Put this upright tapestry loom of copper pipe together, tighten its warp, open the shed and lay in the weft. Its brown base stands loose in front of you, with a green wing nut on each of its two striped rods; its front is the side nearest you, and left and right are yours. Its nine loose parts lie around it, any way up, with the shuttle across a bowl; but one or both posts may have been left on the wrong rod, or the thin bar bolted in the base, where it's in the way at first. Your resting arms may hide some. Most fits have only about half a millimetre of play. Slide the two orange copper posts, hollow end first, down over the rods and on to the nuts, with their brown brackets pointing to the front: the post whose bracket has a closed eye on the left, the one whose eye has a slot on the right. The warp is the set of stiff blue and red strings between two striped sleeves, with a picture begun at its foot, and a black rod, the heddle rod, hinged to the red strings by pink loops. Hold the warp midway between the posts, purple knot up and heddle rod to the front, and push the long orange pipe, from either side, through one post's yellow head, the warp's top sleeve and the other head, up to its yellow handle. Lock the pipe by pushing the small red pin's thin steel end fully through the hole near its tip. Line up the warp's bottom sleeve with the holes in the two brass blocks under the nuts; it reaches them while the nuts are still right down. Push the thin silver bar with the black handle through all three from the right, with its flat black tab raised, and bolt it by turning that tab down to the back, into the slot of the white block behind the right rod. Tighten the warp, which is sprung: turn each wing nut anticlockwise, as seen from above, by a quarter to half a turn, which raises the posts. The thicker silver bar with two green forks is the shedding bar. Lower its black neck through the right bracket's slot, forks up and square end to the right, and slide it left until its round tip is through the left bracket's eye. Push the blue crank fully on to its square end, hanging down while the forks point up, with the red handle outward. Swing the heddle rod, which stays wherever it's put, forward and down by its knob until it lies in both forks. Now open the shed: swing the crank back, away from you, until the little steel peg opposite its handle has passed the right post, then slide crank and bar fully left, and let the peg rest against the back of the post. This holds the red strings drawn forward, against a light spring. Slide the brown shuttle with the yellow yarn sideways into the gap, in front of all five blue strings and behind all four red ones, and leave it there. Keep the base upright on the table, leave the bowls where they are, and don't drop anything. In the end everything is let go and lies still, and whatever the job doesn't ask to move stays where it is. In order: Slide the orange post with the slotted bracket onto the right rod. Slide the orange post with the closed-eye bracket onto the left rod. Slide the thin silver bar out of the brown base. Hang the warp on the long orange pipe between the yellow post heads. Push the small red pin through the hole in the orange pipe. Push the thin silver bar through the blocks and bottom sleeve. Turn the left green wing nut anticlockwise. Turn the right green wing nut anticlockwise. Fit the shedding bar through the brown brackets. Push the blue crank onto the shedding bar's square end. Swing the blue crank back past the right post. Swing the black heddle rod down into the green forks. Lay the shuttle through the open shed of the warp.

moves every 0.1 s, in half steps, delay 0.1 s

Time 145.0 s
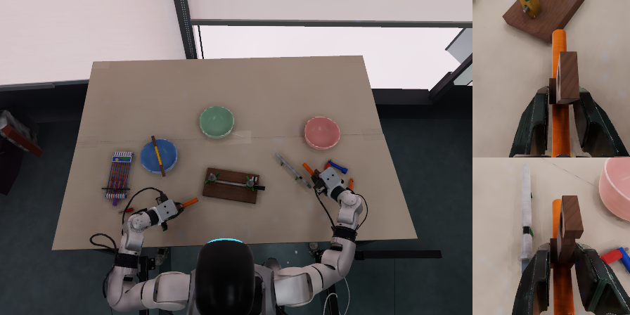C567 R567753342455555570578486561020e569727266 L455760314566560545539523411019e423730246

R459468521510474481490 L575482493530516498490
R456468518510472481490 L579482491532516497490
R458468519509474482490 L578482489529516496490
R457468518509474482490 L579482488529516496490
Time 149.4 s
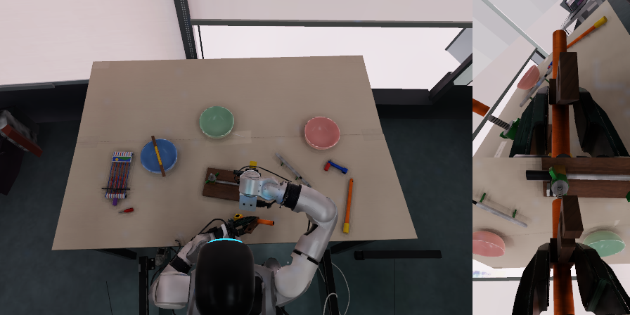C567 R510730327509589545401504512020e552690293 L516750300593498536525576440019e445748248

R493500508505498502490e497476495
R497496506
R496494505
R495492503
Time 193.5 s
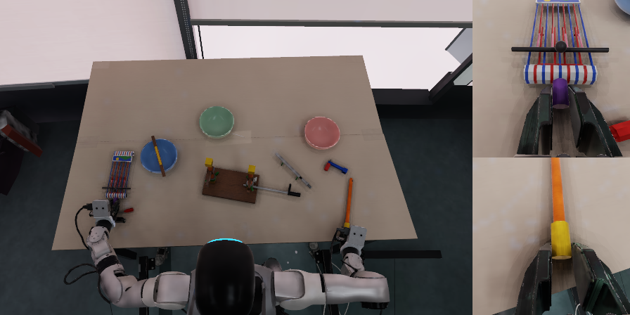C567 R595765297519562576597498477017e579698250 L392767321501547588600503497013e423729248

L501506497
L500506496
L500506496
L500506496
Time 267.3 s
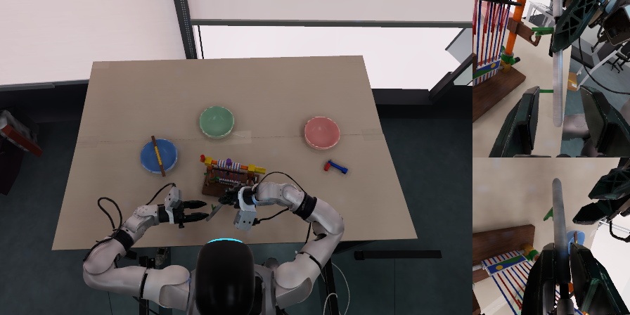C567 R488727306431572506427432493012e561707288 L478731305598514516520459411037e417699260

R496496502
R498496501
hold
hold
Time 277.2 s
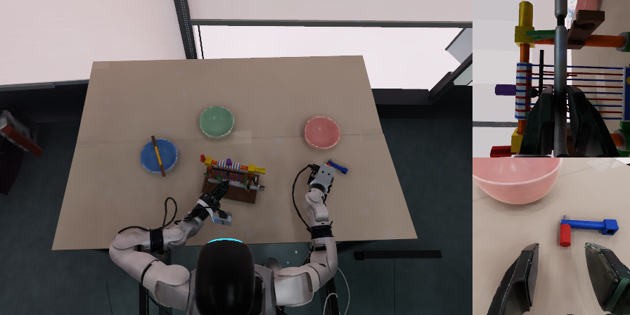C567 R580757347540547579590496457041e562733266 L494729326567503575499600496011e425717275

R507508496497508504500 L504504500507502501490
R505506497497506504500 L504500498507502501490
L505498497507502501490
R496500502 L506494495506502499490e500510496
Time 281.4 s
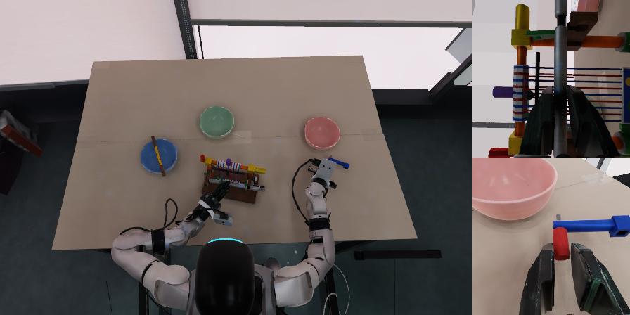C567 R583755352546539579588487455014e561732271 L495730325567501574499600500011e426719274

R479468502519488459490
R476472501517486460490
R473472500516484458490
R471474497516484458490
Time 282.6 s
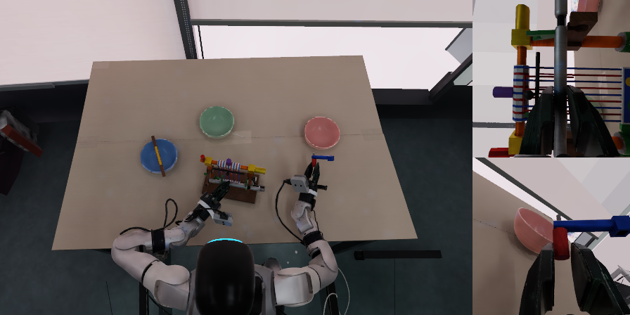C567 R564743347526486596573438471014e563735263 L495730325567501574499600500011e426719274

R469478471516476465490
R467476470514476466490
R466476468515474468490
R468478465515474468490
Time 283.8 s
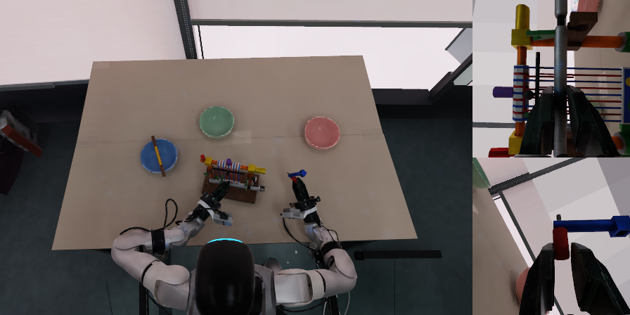C567 R545737327460465585539410481014e571726258 L495730325567501574499600500011e426719274

R474504450507468474490
R475504452507468474490
R476500454508468476490
R486502469504478487490
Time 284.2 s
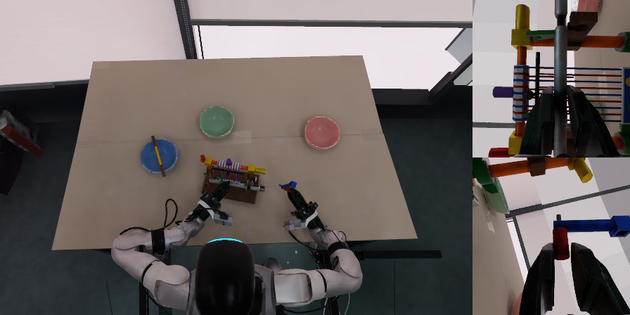C567 R539738318438470572527405483014e574722258 L495730325567501574499600500011e426719274

R489500474505480488490
R492500475503482489490
R493502472503482485490
R498500483502488490490
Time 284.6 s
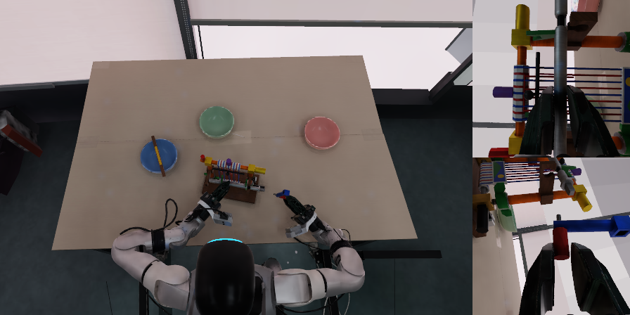C567 R536738313425474561521403484014e574720258 L495730325567501574499600500011e426719274

R497498486503490494490e501500493
R498498488502490495490e501502493
R501498488503492492490
R501498488503490492490
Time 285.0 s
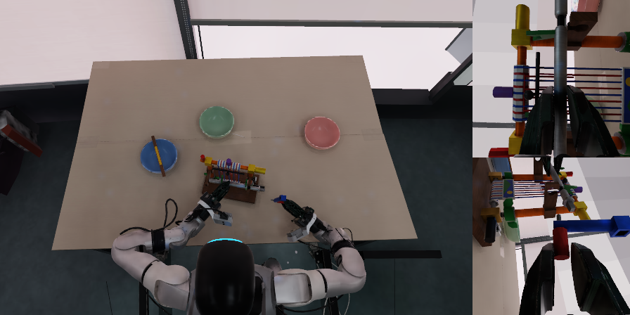C567 R534739309419477554517403484014e575720258 L495730325567501574499600500011e426719274

R500498487503490492490
R501496488502492495490
R503498494
R506496499
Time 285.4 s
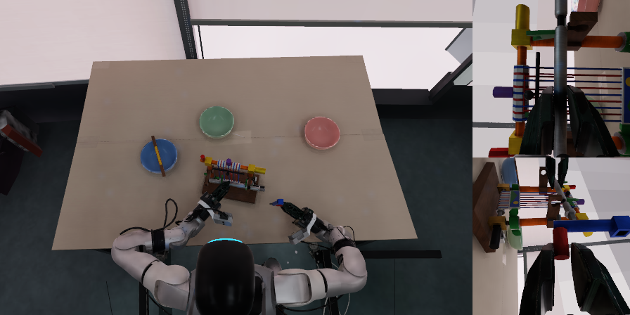C567 R533739307414481548513402485014e575719258 L495730325567501574499600500011e426719274

R508496503
R508496503
R508496503
R508496503
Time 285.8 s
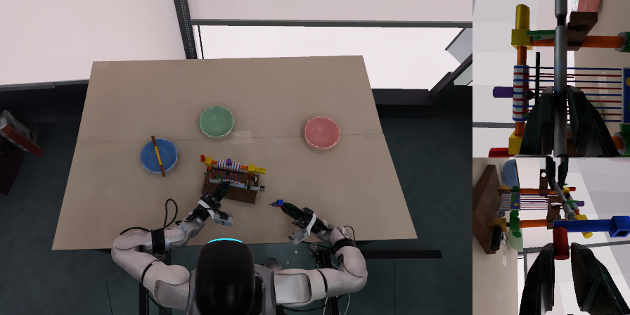C567 R533739307414481547513402485014e575718258 L495730325567501574499600500011e426719274

R506496503
R504496503
hold
hold
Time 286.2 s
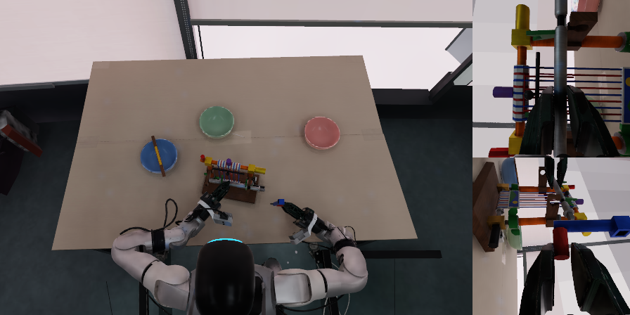C567 R534739307415481548514402484014e575718258 L495730325567501574499600500011e426719274

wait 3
L500500500501500502490
L498502501
L498506501
L500508500
L500510500
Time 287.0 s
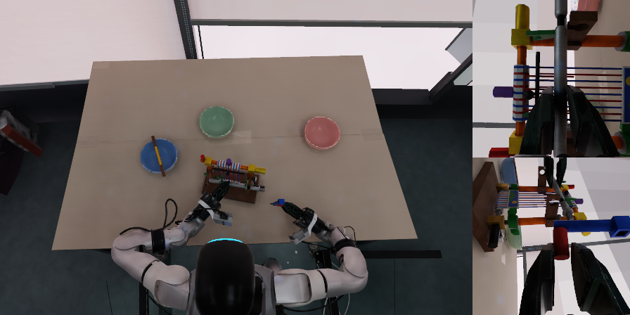C567 R534739307415480548514402484014e575718258 L495730326567501574499600500011e426719274

L499510498
L500510500
L502510499
L502514499
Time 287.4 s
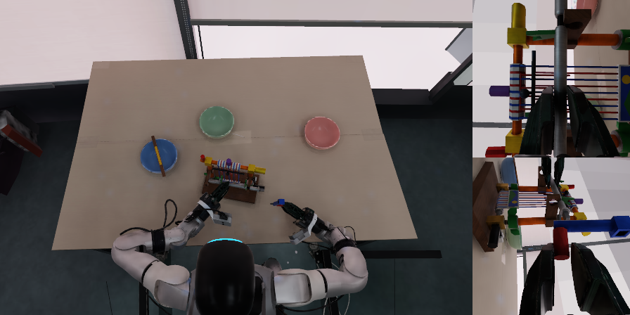C567 R534739307415480548514402484014e575718258 L494731326567501574498600501011e426719274

L502516499
L502518499
L502516499
L502512499
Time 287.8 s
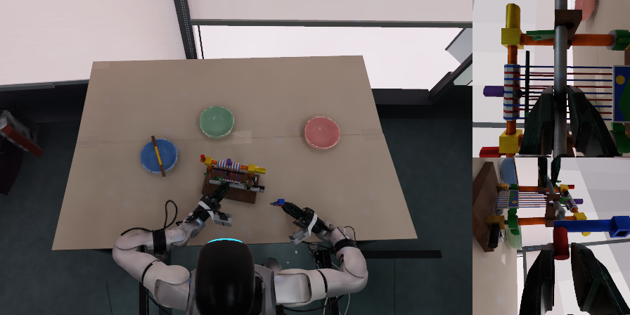C567 R534739307415480548514402484014e575718258 L495733326567501574498600501011e426720274

L502506499
L502504499
hold
hold
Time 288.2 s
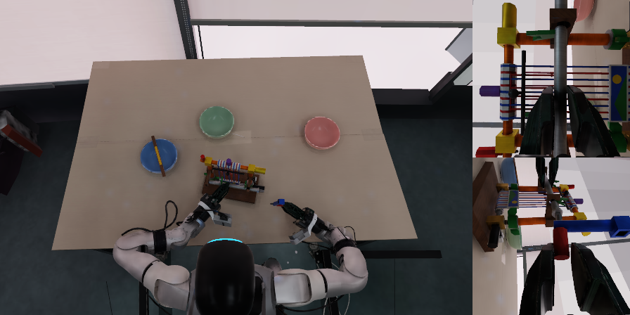C567 R534739307415480548514402484014e575718258 L495734326567501574498600501011e426721274

hold
L501502497
L503500496
L501500497
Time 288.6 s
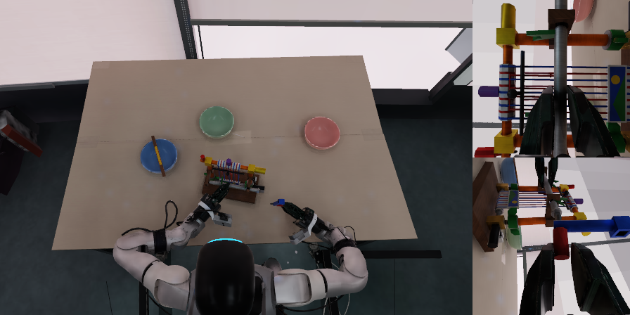C567 R534739307415480548514402484014e575718258 L495735326567501574498600501011e426721274

L502502499
hold
hold
hold
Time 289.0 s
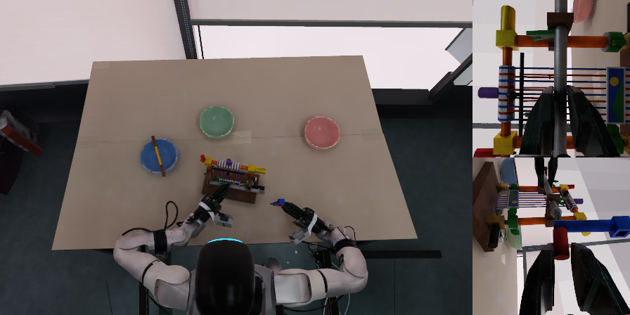C567 R534739307415480548514402484014e575718258 L495735325567501574498600500011e426721274

hold
L498498501
hold
L496498502
L494498501
L492498502
L490498503
L490500503
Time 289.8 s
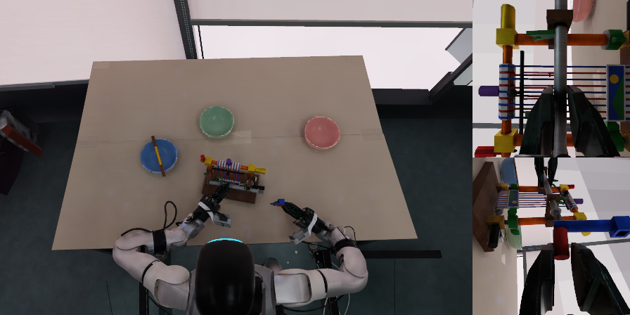C567 R534739307415480548514402484014e575718258 L494735325567501574498600501011e426721274

L488500504
L487500505
L483500506
L500500500500500500490
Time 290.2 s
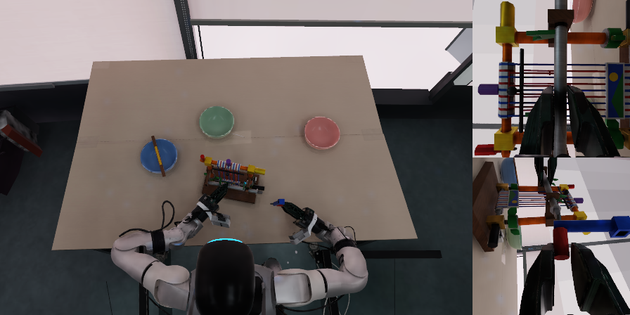C567 R534739307415480548514402484014e575718258 L493735325568501573498600501011e425720273

L500500500
hold
hold
hold
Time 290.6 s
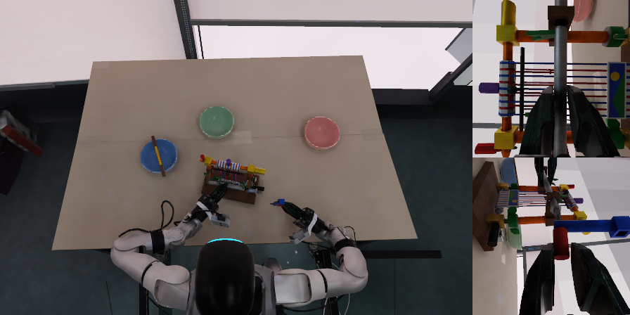C567 R534739307415480548514402484014e575718258 L493735325568500573498600501011e425720273

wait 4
L498500501
L496500500
L494500501
L492500502
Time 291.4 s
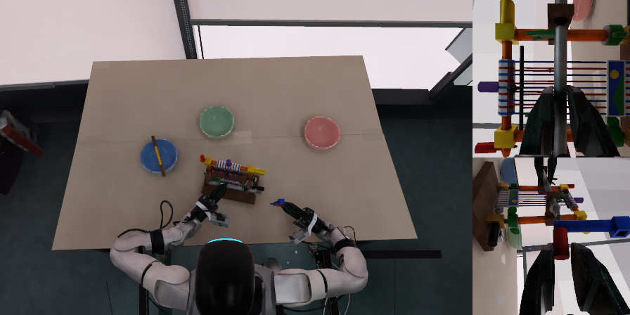C567 R534739307415480548514402484014e575718258 L492735325568501573498600501011e425719273

L490500503
L490500503
L493500504
L493500504
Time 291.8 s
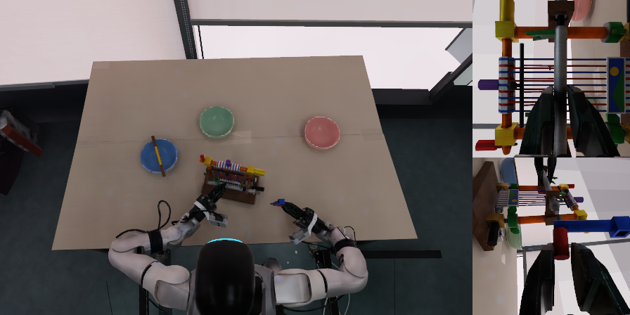C567 R534739307415480548514402484014e575718258 L492735325568501573497600501011e424718272

L495500503
L495500503
L496500505
L496500505
L495500503
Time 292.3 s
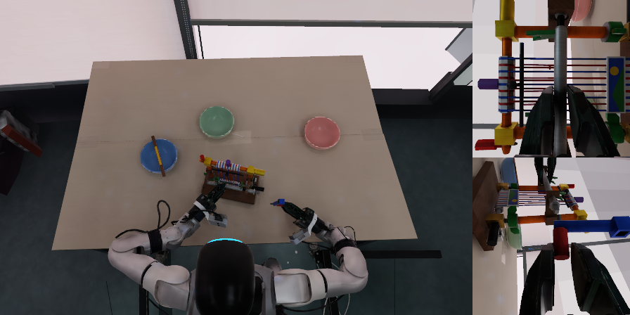C567 R534739307415480548514402484014e575718258 L491735325568501573498600501011e424718272

hold
hold
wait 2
R493518508493510495490
R487536518486518489490
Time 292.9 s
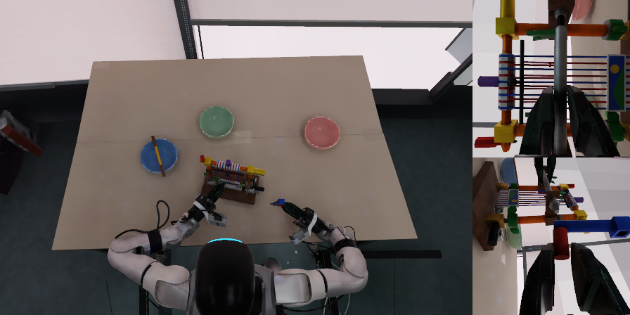C567 R534739307415482549513402485014e575718258 L491735326568501573498600501011e424718272

R479542524483524489490
R477538525484524490490
R483526520489518492490
R481516516493512495490
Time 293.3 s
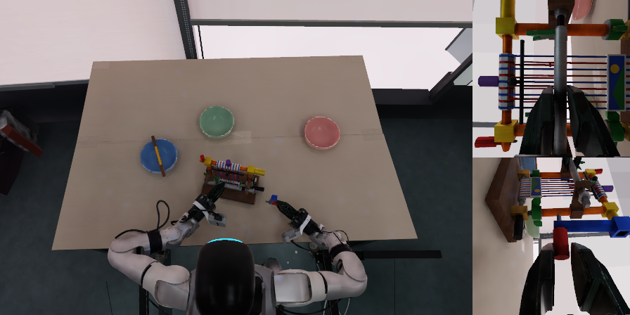C567 R531746311421494561504400494014e575720255 L491735326568501573498600501011e424718272

R480514513494510497490
R479512511495508498490
R482508509495506498490
R486506507
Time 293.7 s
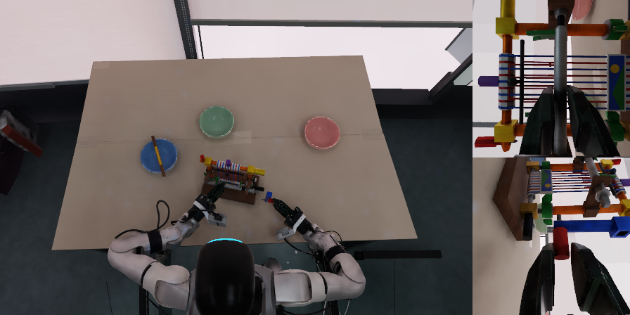C567 R528749313425499566500400499014e574722254 L491735326568501573498600501011e424718272

R484502504
R481500503
R479496504
R483496502
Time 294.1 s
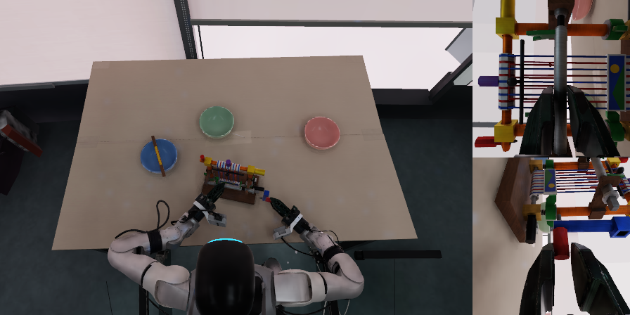C567 R526750314426501567499400500014e574723254 L491735326568501573498600501011e424718272

R489496501
R491498500
R493498499
R493498499
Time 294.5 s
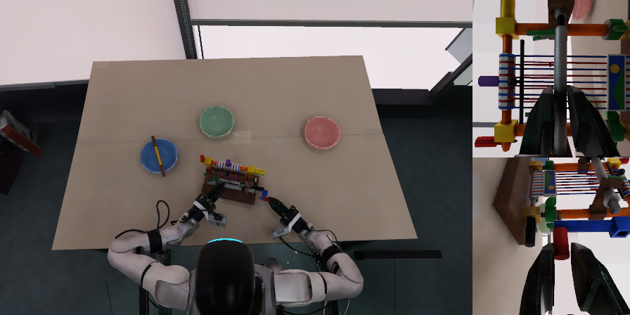C567 R525750314426500567499400500014e574723254 L491735326568501573498600501011e424718272

R493498499
R496498500
R497498499
hold
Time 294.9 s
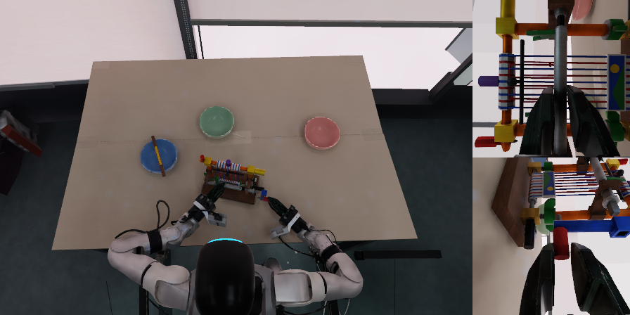C567 R524750314426500567500400500014e574723254 L491735326568501573498600501011e424718272

hold
R496500500502502499490
R492500502503502496490
R492500502
R492502502
R492502502
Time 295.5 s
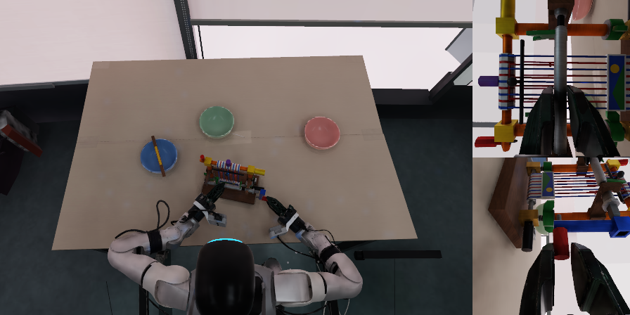C567 R523749315426500568500400499014e573724254 L491735326568501573498600501011e424718272

R494502501
R492500502
R489500501
R487500500
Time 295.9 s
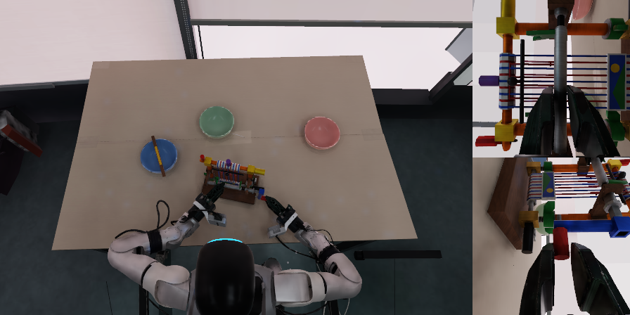C567 R522749315427500568500400499014e573724254 L491735326568501574498600501011e424718272

R483500502
R500500500500500500490 L504502498
R500500500 L505502497
R505498502 L504502498
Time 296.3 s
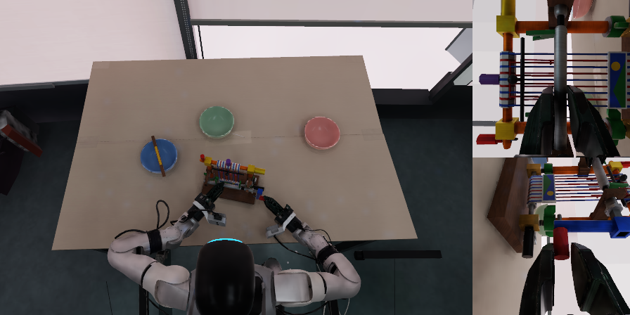C567 R521749315427500568500400499014e573725254 L490735326567501574498600501011e424718272

R504500503
R504500503
R502498504503500496490
R501498506503500494490
R495498507503500494490
R489498505
R489498505
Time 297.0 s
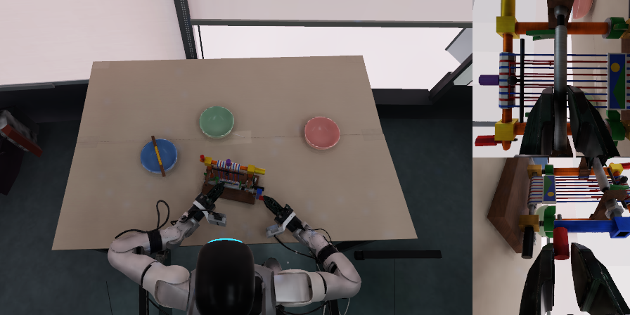C567 R520749315426501567498400499014e573725255 L491735326568501574498600501011e424718272

R489498505
R489498505
R487498505
R491498505
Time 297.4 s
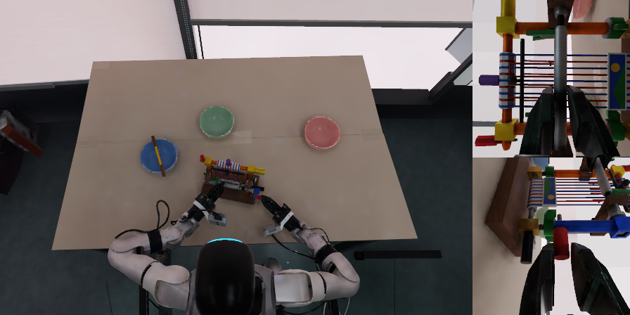C567 R518749316426501567498400499014e572726255 L491735326568500574498600501011e424718272

R496498505
R496500502
R496500502
R496498502
R496498502
R496500502
R496500502
R499498503
R504498503 L498500501
R504498503502502499514 L498500501500500500514
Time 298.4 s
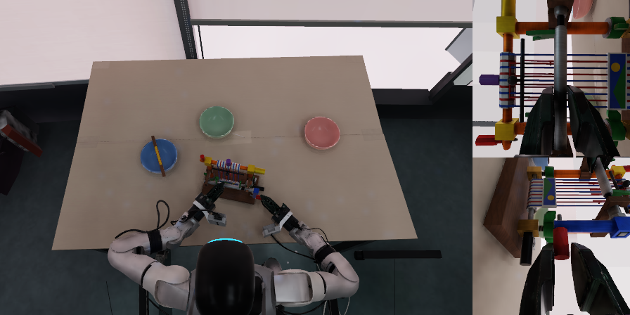C567 R518749316426501568498400498014e572726255 L491735326568500574498600501011e424718272

R504498503502502499514 L498500501500500500514
R501498502502502499510 L495498503501498502510
L492496506
L494496505
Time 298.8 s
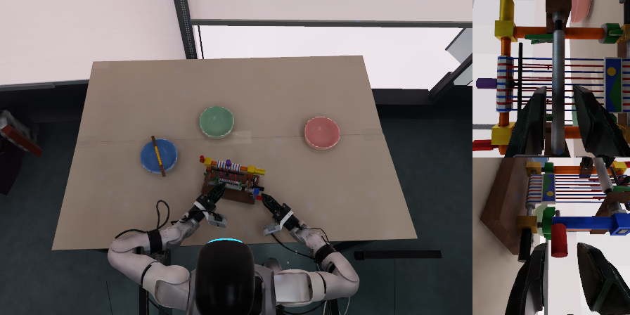C567 R519749317427500569497400497026e572726255 L491735325569502572498600500023e424718272

L496496505
L497496504
R514502475 L484498481498500496500
R529502451 L467498463496500493500
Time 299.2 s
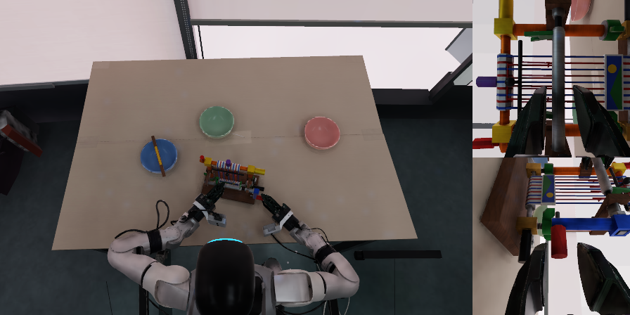C567 R518749316427500569497400498026e572726255 L491735326568502573497600500023e424718272

R527496457488500502512 L480494465485504481500
R514490475476502506512 L501488479477508469500
R504488495464506509506 L510484493474510462500
R497492504460508509500 L505484497472508463500
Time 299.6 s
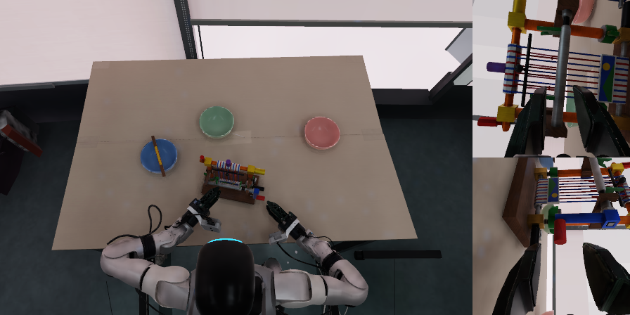C567 R523749310428508569497400507037e575720250 L487734321569500572509599492023e421715268

R496492509458508510500 L502484499472506463500
R497496511458508510500 L497480499469504462500
R499496512457508509500 L496478502469502462500
R497494513457508509500 L495476503467502463500
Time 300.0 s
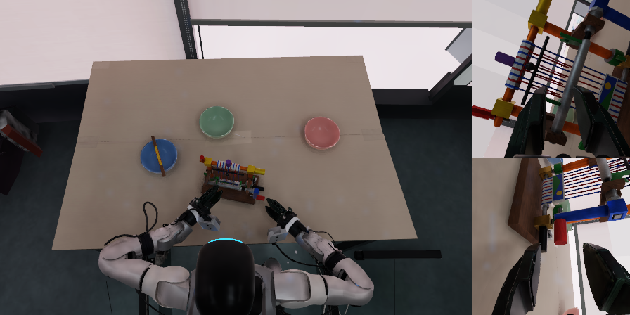C567 R522748311430522568502405532037e577715251 L487730321571496570530592475023e420713267

R498494510457508509500 L496476505467500463500
R498494510455506509500 L497476506466500464500
R500494509455506509500 L499478507466500464500
R501492511457506509500 L500480509466500466500
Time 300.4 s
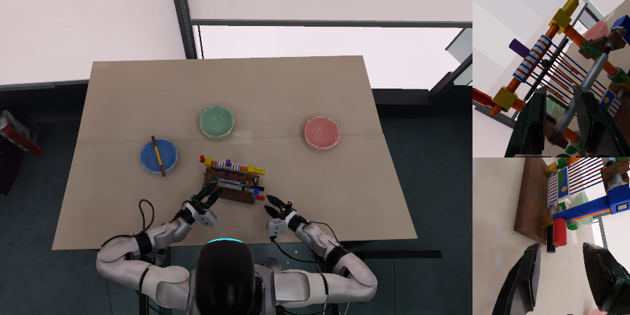C567 R522747314431536563507417555037e578712253 L486727322570495571548577459023e420711266

R501496506472506507500 L501484511466500466500
R502496504487504505500 L504484512465498466500
L506486508465496466500
L510488506465496466500
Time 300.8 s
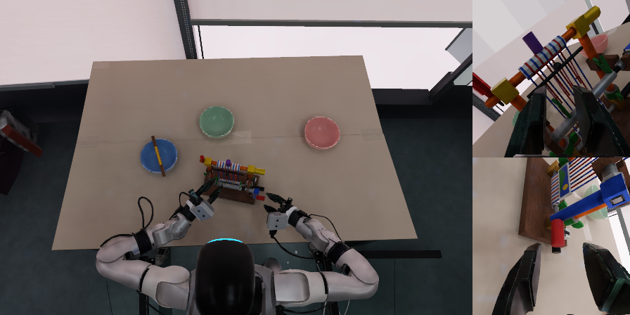C567 R522746315431543558511427567037e578710254 L486724324568496573562557446023e420711267

R504498503 L511494503465494466500
R504500503 L509494504465492466500
R502500504 L506496503476494479500
L504498503488498490500
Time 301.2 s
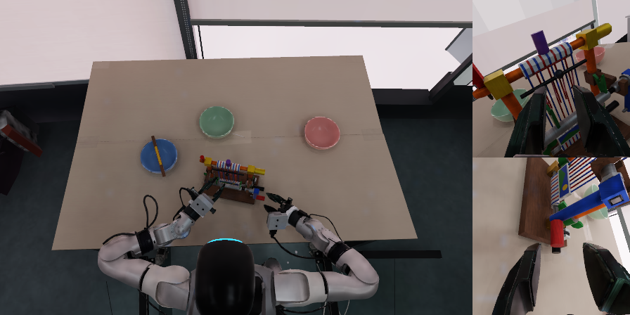C567 R522746315431543558511427567037e578709255 L488723325564498576573532439023e420712268

Le500510496
hold
hold
L502494499
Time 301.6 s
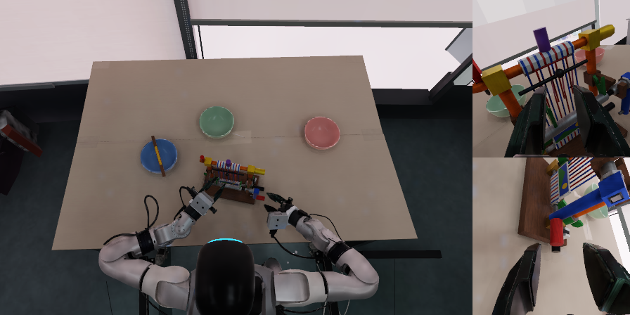C567 R522746315431543559512427567037e578709255 L488723325564499577574528439023e420713268

hold
hold
hold
hold
